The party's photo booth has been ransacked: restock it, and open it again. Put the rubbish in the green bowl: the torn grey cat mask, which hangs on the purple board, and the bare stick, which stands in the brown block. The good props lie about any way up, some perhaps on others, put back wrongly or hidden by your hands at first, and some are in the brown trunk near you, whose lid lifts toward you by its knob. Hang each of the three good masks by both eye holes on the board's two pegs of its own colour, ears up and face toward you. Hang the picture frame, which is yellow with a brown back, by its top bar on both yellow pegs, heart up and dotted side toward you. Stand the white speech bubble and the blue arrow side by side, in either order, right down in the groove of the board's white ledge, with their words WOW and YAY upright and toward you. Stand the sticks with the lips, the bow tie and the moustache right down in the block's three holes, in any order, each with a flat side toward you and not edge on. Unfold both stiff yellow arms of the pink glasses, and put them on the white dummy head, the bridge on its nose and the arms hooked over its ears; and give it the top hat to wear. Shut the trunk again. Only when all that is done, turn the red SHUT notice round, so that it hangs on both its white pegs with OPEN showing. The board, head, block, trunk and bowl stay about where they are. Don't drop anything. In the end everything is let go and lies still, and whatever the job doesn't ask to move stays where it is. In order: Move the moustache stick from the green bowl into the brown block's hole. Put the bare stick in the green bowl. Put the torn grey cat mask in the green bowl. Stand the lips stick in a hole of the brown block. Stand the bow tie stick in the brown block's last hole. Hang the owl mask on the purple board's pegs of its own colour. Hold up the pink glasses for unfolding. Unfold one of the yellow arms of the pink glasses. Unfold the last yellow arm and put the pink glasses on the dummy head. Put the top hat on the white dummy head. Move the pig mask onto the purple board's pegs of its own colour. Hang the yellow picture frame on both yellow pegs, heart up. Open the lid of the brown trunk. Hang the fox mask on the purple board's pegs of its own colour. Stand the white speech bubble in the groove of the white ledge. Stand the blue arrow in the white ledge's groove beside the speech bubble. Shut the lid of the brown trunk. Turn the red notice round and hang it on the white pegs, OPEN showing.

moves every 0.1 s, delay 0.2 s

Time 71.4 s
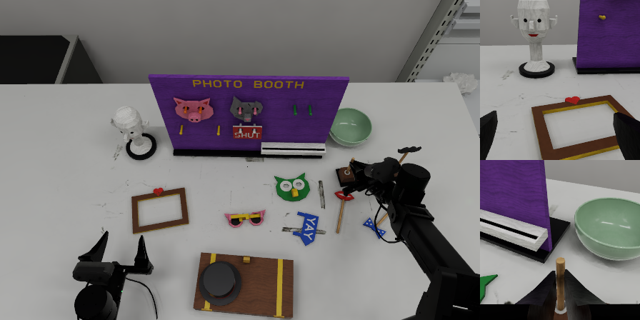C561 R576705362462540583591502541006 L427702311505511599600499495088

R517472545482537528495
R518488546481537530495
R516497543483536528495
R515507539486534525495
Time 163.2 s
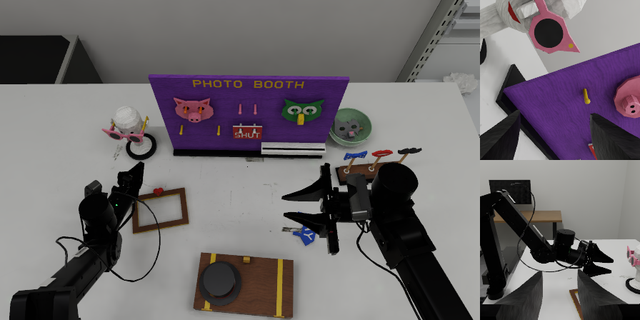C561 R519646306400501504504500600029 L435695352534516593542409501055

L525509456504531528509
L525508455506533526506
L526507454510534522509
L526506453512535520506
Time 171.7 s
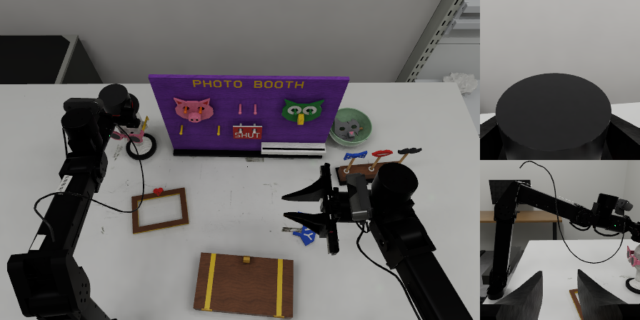C561 R519646306400501504504500600029 L420667390508521597600500492073

L503499502
L502499502
L502499501
L501498501
hold
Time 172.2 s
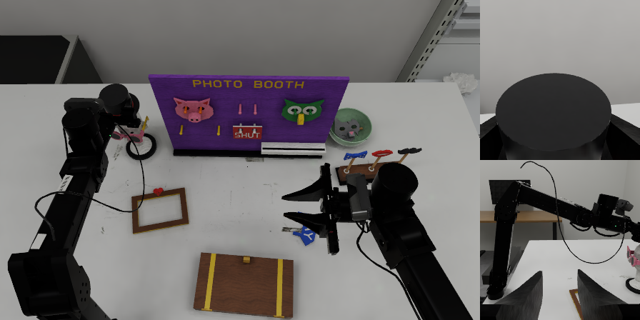C561 R519646306400501504504500600029 L420667390508521598600499492073

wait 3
L500501500
hold
L501504500
L501507500
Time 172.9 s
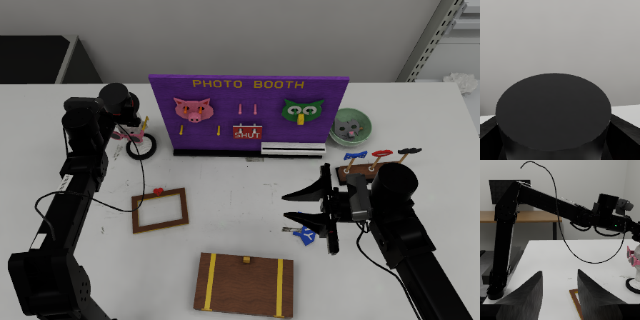C561 R519646306400501504504500600029 L420667390508520598600499492073

L501511500
L500512500
L500513500
L500511500
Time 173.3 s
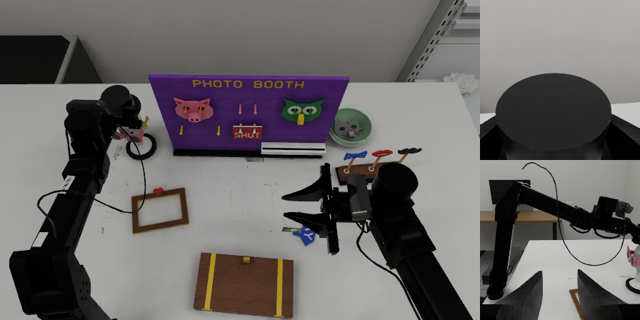C561 R519646306400501504504500600029 L421670390508520598600499492073

L500509501
L500507501
L500507500
L500508500
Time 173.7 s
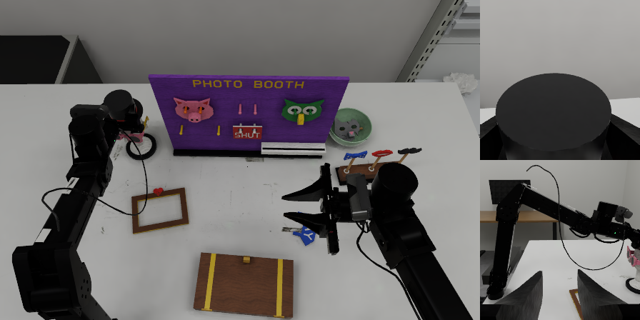C561 R519646306400501504504500600029 L421674391509520598600499491073

L500506500
L500505500
L500504500
L499504500
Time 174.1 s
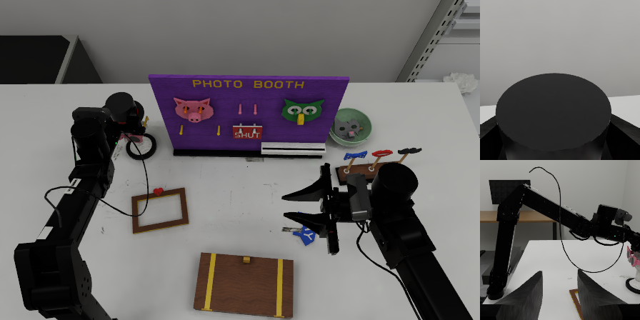C561 R519646306400501504504500600029 L421676391509520598600499491073

L499504500
L500504500
L499504500
L500504500
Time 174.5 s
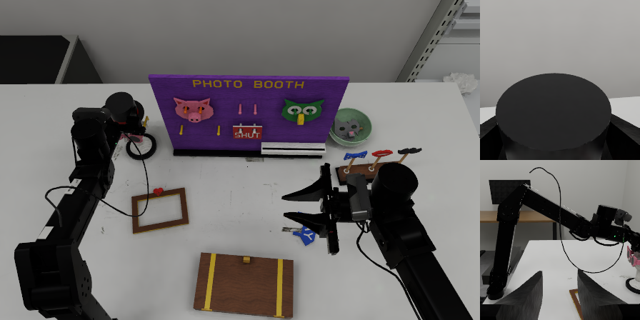C561 R519646306400501504504500600029 L421676391509519598600499491073

L500504499
L499503499
hold
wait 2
L499500500500500499516
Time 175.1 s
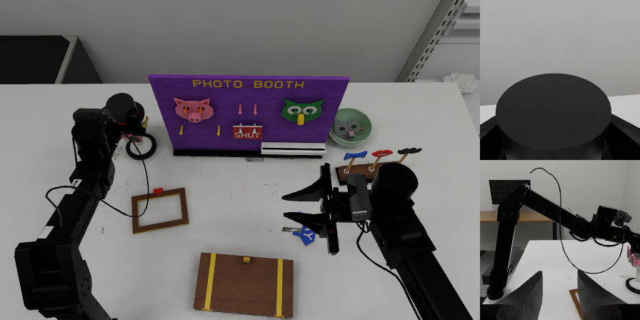C561 R519646306400501504504500600029 L421677390509520598600499491073

L499500500500500499516
L500500500500500500514
hold
hold
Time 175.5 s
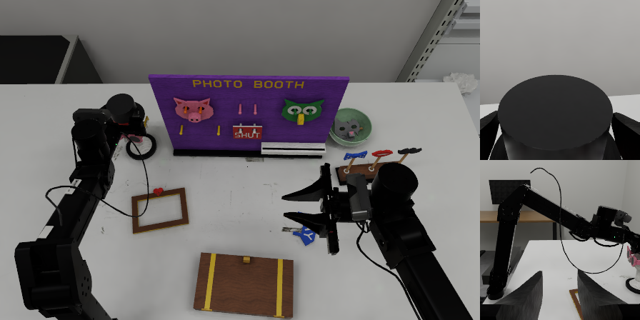C561 R519646306400501504504500600029 L421677391509520598600499491086

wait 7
L500498496
L499497492
L498492482
L497487475
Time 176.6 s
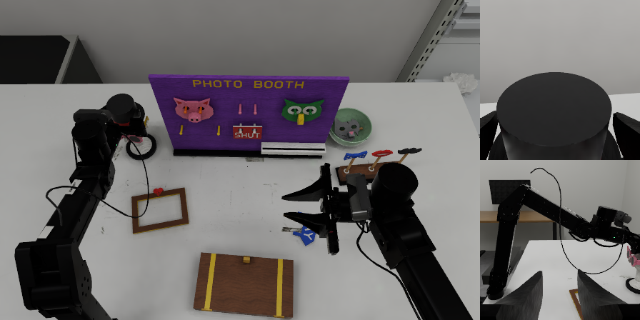C561 R519646306400501504504500600029 L421677390509521597600499491087

L500486471
L506487470
L522492475502499499493
L537496481505498499493
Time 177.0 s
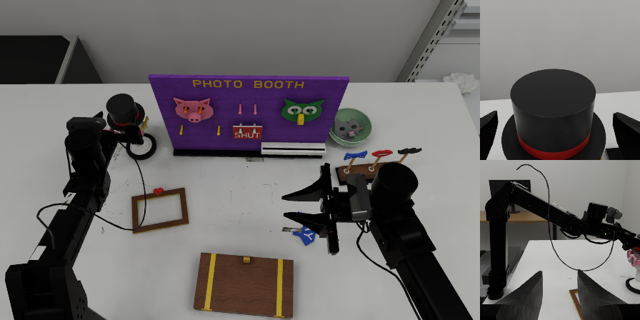C561 R519646306400501504504500600029 L421673381508520598600499492087

L551500488507498499483
L558499492509497498487
L561498494510496498481
L560500495510495498487
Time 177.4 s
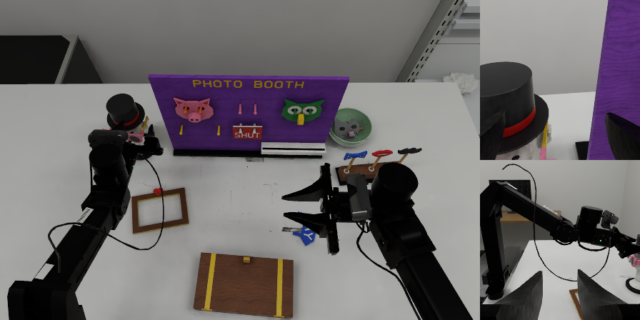C561 R519646306400501504504500600029 L437674374509515598600500491073

L554503495508496498486
L549502495508496498493
L534499497506496499500
L522498498505497499500
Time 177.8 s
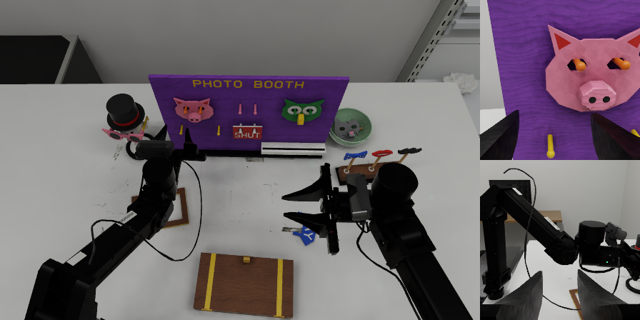C561 R519646306400501504504500600029 L462675372507505600600499493053

L507498500503497500500
hold
L498499501
hold
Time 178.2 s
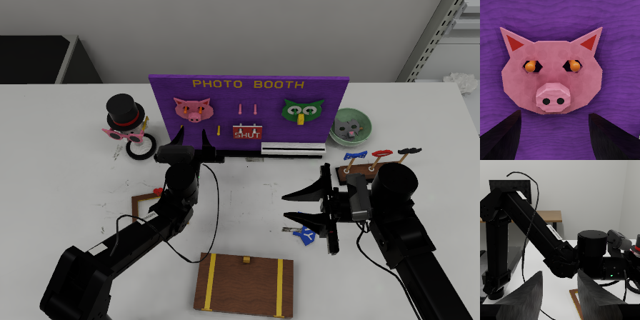C561 R519646306400501504504500600029 L470675371505499600600499495051

hold
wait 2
L499501503
L500501506
L500501510
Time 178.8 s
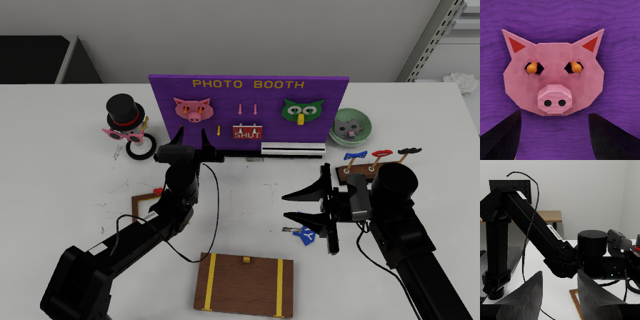C561 R519646306400501504504500600029 L470675371504499600600499496051

L501500513
L500501509
L501502508
L501502509
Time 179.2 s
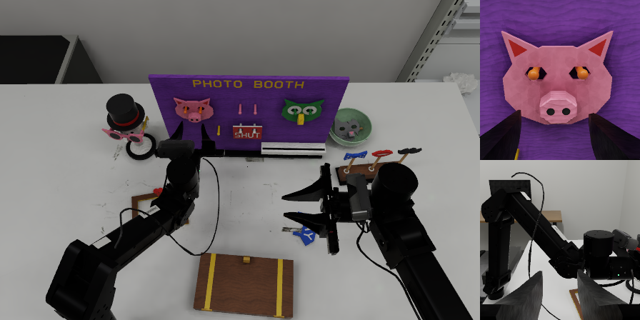C561 R519646306400501504504500600029 L469675375502498600600499498051

L501502509
L501502506
L502502506
L502502507
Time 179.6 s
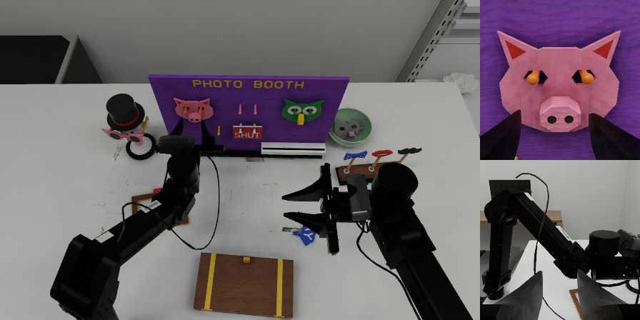C561 R519646306400501504504500600029 L469675378502499600600499498051

L501502507
L501502505
L501502504
L501502502499500500460
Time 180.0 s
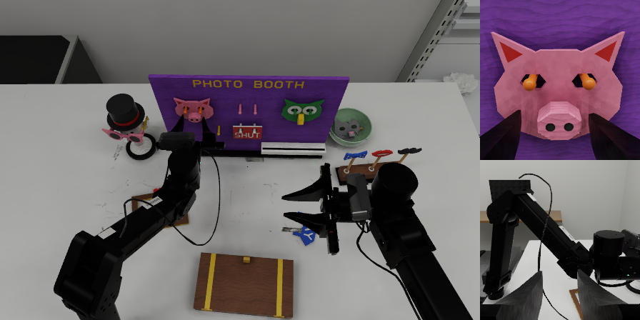C561 R519646306400501504504500600029 L469675380502498600600499498051

L501502501499500500460
L501502500499500500462
L501502500499501500470
L501502500499501500470
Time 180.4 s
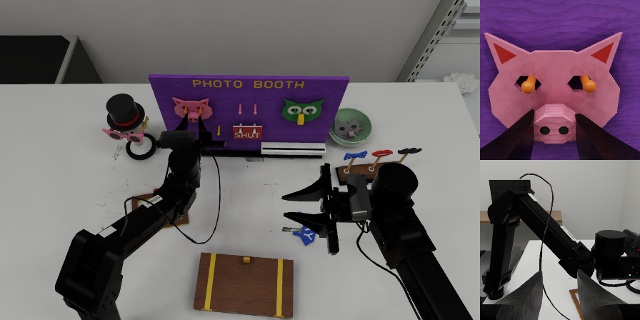C561 R519646306400501504504500600029 L470675381502499600600499498031

L501502500499500500470
hold
hold
hold
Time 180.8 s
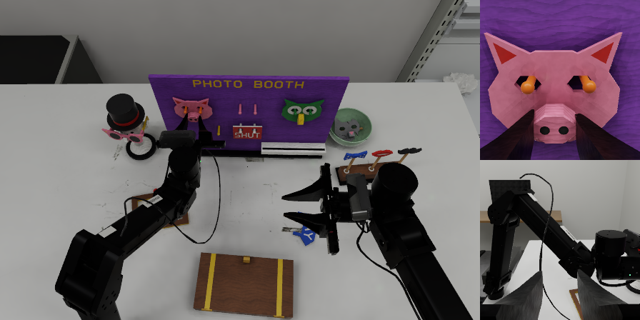C561 R519646306400501504504500600029 L470675381502499600600499498031

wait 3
R504503501498504499500 L500501499
R508505502497507499500 L500500499
R518512506494516497500 L500499495
R526518508492522495500 L499499491
R534523510490529493500 L499499486
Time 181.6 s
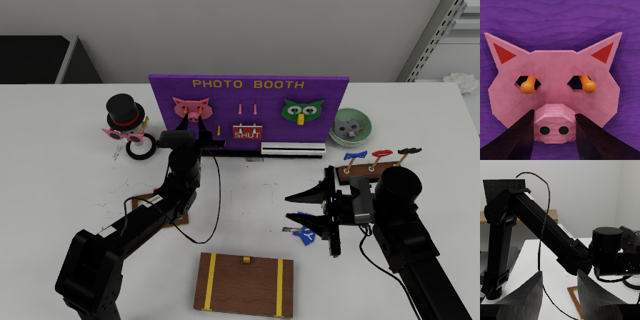C561 R520647306400501507507501600029 L470675381502499600600499498031

R539527511489532492500 L499499482
R541529512488534491500 L500498479
R542529512488534490500 L502498477
R543529511488535489500 L514496477
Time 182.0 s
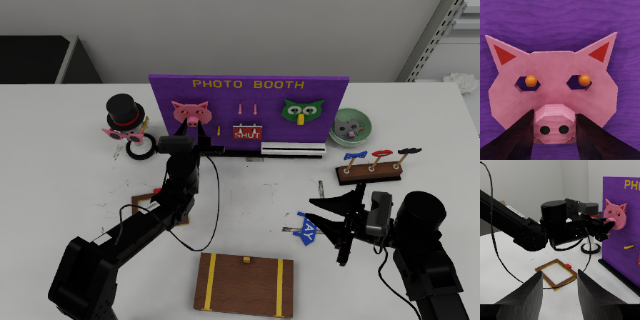C561 R534655309411513543545511589029 L470674376503499600600499497031

R544530511489535489500 L526489481
R545530510489534488500 L540475486503499498490
R546529510489534487500 L549470490504499497490
R542526508490531488500 L552476493503499498490
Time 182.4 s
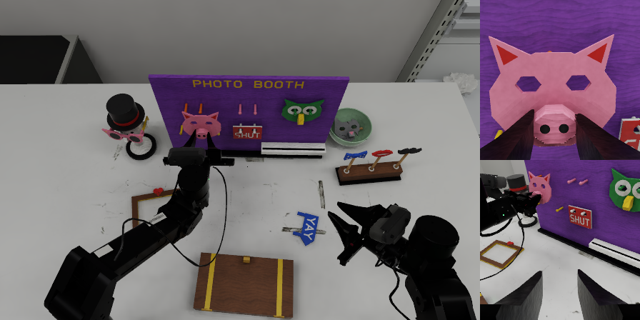C561 R549665313440531574579512560029 L478675368503502600600501497031

R537522507492528489500 L550483495
R527515505495520491500 L537490500
R519510504497514494500 L525496504501497499490
R510505502499507497500 L511501506501497499490
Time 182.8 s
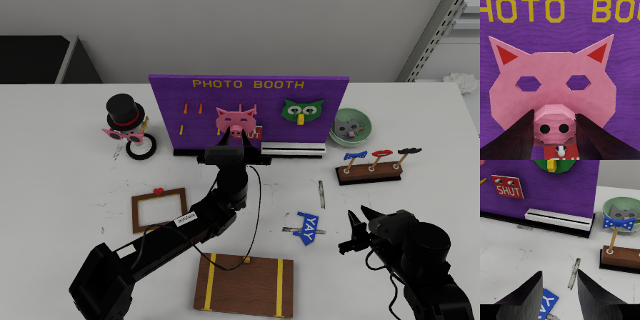C561 R563674316475547584596503526029 L499668365505500600600499495031

R504502501499503499500 L504502505
L499498503
L498493502503499498490
R500497501 L497492501503499498490
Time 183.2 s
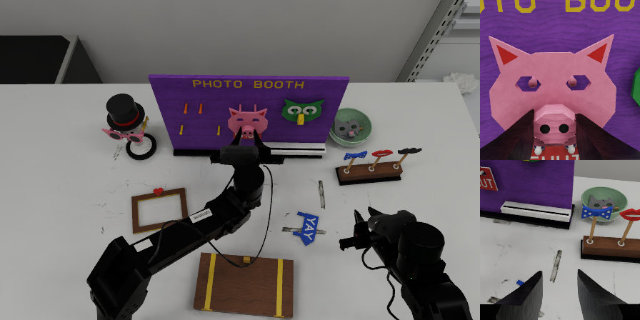C561 R567677316484551585598500518029 L505670366503502600600501497031

R500496501 L497492501503499498490
R500497501 L497493502502499498490
R500497501 L497493502502500498490
R500497500 L498494501
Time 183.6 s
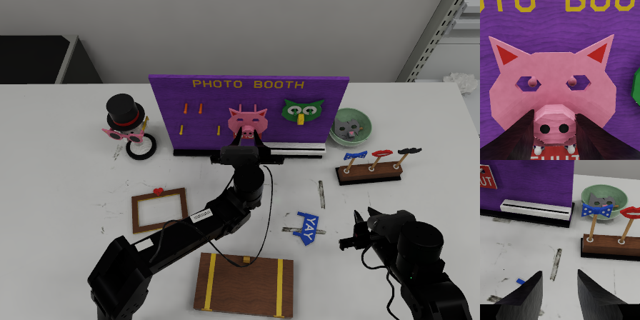C561 R567677316485551584598500518029 L505670366503501600600500497031

R500498500 L499496500
L500497499
L500497500
L500498500
